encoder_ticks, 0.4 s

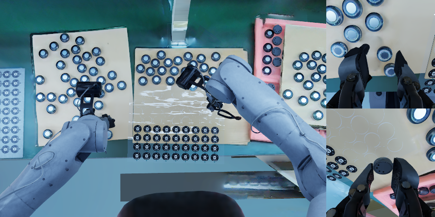R joints -24 -65 13 -66 -31 -11 77, 465 -148 57, 1 1 -100, 82 -58 0, 27. L joints 60 -55 -41 -98 45 42 -63, 414 195 48, 34 0 -94, 0 -100 1, 35. Camera 192 12 1292, 20 0 -98, -1 -100 0
1778,1304,2192,1292,1700,1920,2926,27,2731,1420,1576,937,2565,2529,1335,35

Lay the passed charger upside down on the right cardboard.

1798,1297,2157,1302,1720,1927,2915,14,2740,1405,1563,940,2596,2524,1311,34
